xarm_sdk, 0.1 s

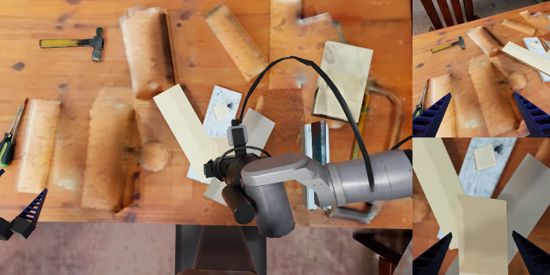R 293 -29 97, 29 21 -94, 14 -98 -17, 98. L 237 418 281, 75 -30 -59, -37 -93 0, 103. Camera 291 5 833, 8 4 -100, 1 -100 -4
right.set_servo_cartesian([293.2, -29.0, 96.6, -169.6, -18.0, 4.8])
right.set_gripper_position(804)
left.set_servo_cartesian([236.8, 417.8, 280.6, -179.9, -54.0, -22.1])
left.set_gripper_position(850)

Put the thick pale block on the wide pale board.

right.set_servo_cartesian([292.1, -28.2, 88.8, -169.7, -17.9, 4.7])
right.set_gripper_position(771)
